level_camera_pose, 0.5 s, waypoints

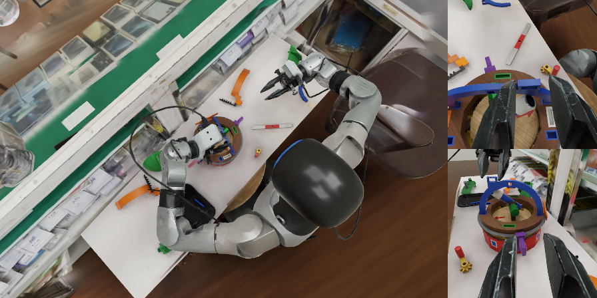R 125 759 359, -85 17 -49, -50 0 87, 20. L 3 761 214, 78 51 36, 43 -1 -91, 25. Camera 919, 0 97 24, 100 0 0
R531690340415517451450500587020 L501690304578551536543499409025

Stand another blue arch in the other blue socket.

R531690340415517451450499587020 L498685303578551537543501410024
